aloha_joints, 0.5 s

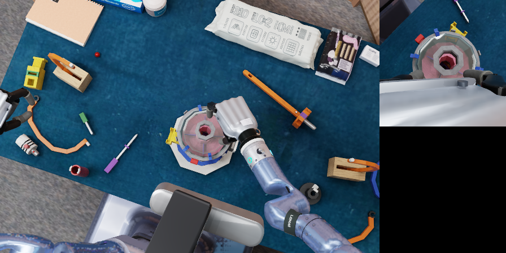R joints 80 -53 9 -108 -44 28 -3, 411 -22 245, -32 37 -87, 73 69 2, 59, tips -23 68 137, -29 144 136, -29 84 76, -47 87 73, -63 88 64. L joints 6 -36 -7 -108 97 86 -22, 287 420 310, 33 -65 -69, 91 3 40, 15, tips 32 90 131, 37 125 129, 36 85 76, 53 87 71, 71 91 66. Camera 214 -22 1363, 16 6 -99, 35 -94 0
[0.105, -0.621, -0.121, -1.878, 1.697, 1.509, -0.379, 0.16, 0.032, 0.090, 0.131, 0.037, 0.125, 0.129, 0.036, 0.085, 0.076, 0.053, 0.087, 0.071, 0.071, 0.091, 0.066, 1.389, -0.930, 0.163, -1.891, -0.764, 0.494, -0.058, 0.60, -0.023, 0.068, 0.137, -0.029, 0.144, 0.136, -0.029, 0.084, 0.076, -0.047, 0.087, 0.073, -0.063, 0.088, 0.064]

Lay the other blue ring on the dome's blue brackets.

[0.105, -0.621, -0.121, -1.878, 1.697, 1.509, -0.379, 0.20, 0.032, 0.090, 0.131, 0.037, 0.124, 0.129, 0.036, 0.085, 0.076, 0.053, 0.087, 0.071, 0.071, 0.091, 0.066, 1.101, -0.827, 0.012, -2.141, -0.783, 0.826, -0.162, 0.67, -0.023, 0.068, 0.137, -0.029, 0.143, 0.136, -0.029, 0.084, 0.076, -0.047, 0.087, 0.073, -0.063, 0.088, 0.064]
